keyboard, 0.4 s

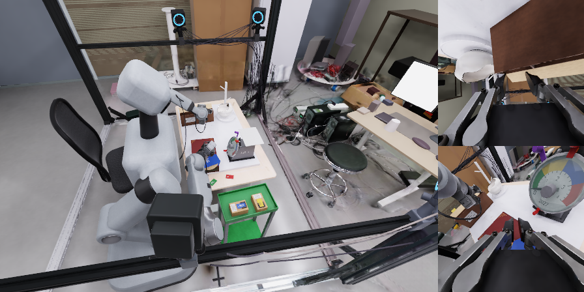R -31 936 931, 30 47 83, 74 44 -51, 13. L -82 950 1373, 13 46 88, -98 -6 18, 40. Camera 1070, 1 71 71, 100 -1 0

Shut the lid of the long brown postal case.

L> a2 r10 k1 l1
